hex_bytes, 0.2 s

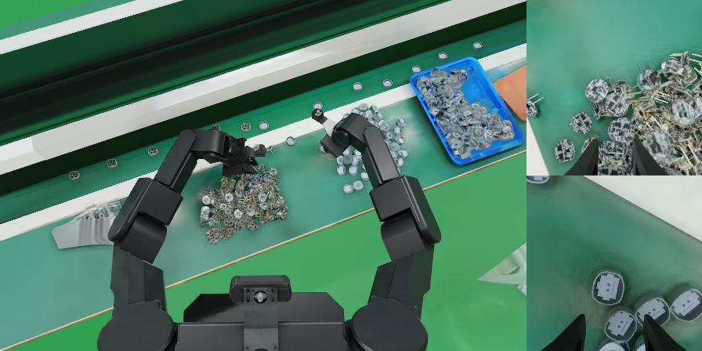R 200 1180 539, -17 97 15, 66 0 75, 39. L -30 1135 448, 59 80 -5, -9 0 -100, 23. Camera 1226, 0 94 35, 100 0 0

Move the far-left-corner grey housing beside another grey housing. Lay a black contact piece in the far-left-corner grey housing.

8008008008008008009DC7FB7FD802800800800C65
